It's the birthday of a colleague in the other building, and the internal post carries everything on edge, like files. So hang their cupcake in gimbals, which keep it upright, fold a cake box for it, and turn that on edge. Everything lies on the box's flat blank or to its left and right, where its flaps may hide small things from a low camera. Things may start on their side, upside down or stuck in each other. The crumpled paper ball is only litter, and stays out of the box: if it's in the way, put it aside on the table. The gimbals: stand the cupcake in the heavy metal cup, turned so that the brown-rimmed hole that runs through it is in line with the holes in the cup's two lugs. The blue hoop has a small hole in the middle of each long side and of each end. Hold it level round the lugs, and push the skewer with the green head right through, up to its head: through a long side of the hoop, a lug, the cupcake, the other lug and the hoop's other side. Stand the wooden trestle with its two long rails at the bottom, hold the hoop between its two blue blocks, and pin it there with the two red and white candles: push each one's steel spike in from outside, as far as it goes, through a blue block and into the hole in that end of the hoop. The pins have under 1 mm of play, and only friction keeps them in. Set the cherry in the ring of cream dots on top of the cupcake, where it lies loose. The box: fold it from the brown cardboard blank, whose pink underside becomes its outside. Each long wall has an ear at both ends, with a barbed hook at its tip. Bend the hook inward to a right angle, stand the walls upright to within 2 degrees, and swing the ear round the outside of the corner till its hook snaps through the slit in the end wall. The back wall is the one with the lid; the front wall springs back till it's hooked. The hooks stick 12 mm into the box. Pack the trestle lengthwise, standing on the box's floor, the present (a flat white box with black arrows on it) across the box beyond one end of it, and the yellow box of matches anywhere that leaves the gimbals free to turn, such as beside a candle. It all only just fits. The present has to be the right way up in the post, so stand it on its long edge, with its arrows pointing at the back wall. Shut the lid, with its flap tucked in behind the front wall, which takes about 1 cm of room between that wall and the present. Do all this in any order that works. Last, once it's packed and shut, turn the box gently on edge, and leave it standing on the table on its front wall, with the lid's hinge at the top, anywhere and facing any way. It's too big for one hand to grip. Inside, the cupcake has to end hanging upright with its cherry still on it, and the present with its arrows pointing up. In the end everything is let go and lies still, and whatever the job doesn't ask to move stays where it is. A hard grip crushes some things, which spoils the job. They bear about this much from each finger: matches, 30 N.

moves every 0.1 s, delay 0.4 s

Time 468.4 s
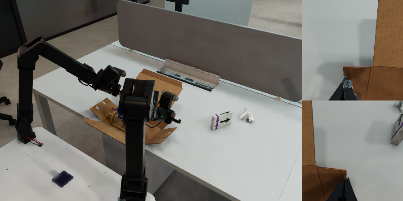C535 R526693490562553558571493430002 L462693540535565567585508448000

R501499497503504500498 L498494505503496498500
R502498498503503500514 L499495505502497498514
R502499498503503501512 L499496505502497498514
R502498498503503500508 L499496504502498498510
R502498498 L500496503
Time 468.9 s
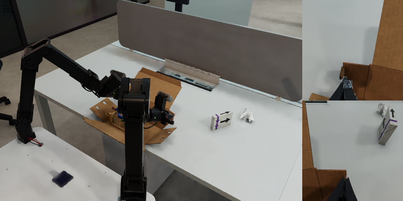C535 R525692489575544550560488421002 L461692538526557578591512461000

R502498498 L500497502
R501499498
hold
hold
hold
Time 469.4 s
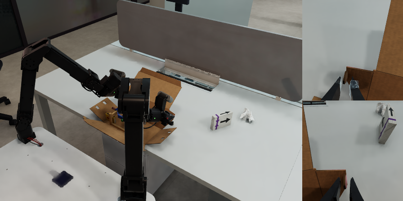C535 R525692489575543550559491420013 L461691539525555580592511463014

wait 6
R490496490501500503506 L494495488498500498506
R479492480503500506506 L487490476496499495506
R479491479504501507500 L488490473495499495500
R483497476506502511500 L484497475493498491500
R484501472508502515500 L478503476490498488500
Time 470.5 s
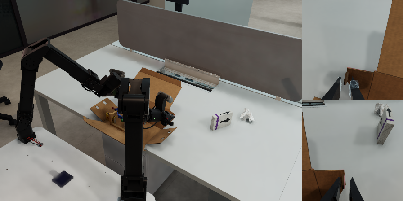C535 R524692488576543549558491419014 L460691539525555580593511464015

R483502471509501519500 L477505474487498485500
R481503472510500520500 L479504473486499483500
R481504471510500520500 L479504472486499483500
R480504471510500519500 L480504472487499483500
R481504471510501519500 L481504472487498483500
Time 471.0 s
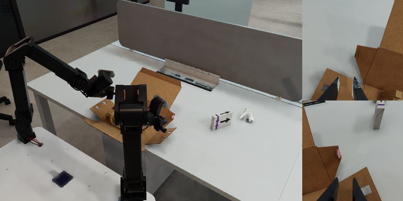C535 R516689477570548553556508418019 L451687528531558576594494466019

R481504471510501520500 L481504472486498483500
R481506470509501520500 L480505472486498484500
R480507470509500520500 L479507472486499484500
R481510471508500519500 L479511473487499485500
R483511475507500516500 L482512476488499487500
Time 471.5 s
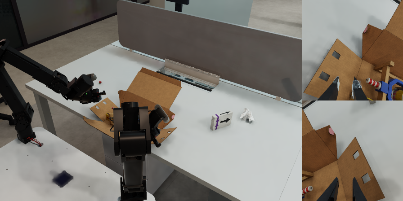C535 R507689463555556562548539422019 L440688516545561566589463474019

R487510481505500513500 L487510482490499491500
R490510485503500510500 L490510486492499493500
R492510488502500508500 L492512487494500495500
R493510489501500507500 L493512489495500496500
R494509491501499506500 L495508492496500496500
